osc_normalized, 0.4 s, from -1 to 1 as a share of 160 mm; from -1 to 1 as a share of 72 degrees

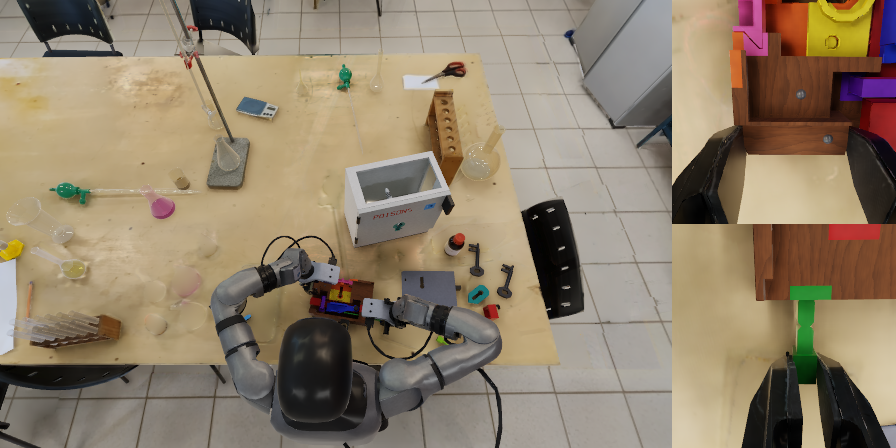R 185 -146 24, 4 26 -96, 98 -17 0, 11. L 286 42 35, -5 -26 -96, -99 16 1, 53. Camera -12 -25 1024, 44 1 -90, 0 -100 -1

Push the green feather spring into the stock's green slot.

[0.017, 0.078, 0.001, -0.002, 0.002, -0.001, 1.00, -0.002, -0.011, 0.006, -0.006, 0.000, -0.005, -0.01]
